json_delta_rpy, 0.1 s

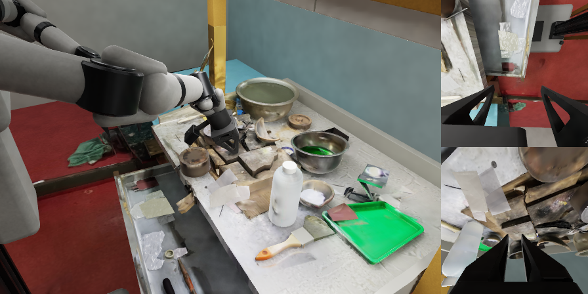R 544 -94 313, 37 -15 -92, 43 90 3, 24. L 303 173 289, 0 -1 -100, -100 2 0, 89. Camera 149 -741 839, 39 72 -57, 88 -48 0

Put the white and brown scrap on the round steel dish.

{"right": {"position": {"x": 1.6, "y": -1.7, "z": -3.6}, "rotation": {"roll": -0.3, "pitch": -0.4, "yaw": 0.8}, "grip": 0.26}, "left": {"grip": 1.00}}
